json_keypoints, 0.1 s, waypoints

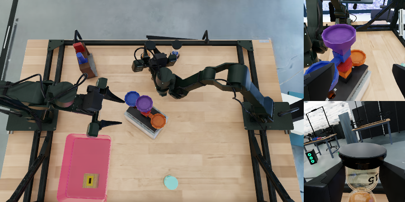R 267 5 136, 96 29 3, 29 -93 -24, 35. L -44 100 256, -9 -91 -41, -99 10 0, 67. Camera -226 -8 932, 31 0 -95, 0 -100 -1
{"right": {"points": [152.5, -29.8, 132.0, 259.3, 30.4, 142.5, 275.1, -20.1, 129.2]}, "left": {"points": [-33.2, 208.9, 304.6, -87.4, 104.3, 255.4, -0.7, 95.5, 255.7]}}

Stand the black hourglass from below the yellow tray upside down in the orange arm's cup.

{"right": {"points": [111.8, -41.1, 160.6, 221.4, 7.4, 172.8, 227.4, -7.4, 160.8]}, "left": {"points": [-32.6, 209.1, 304.2, -87.0, 104.4, 255.3, -0.3, 95.8, 255.0]}}
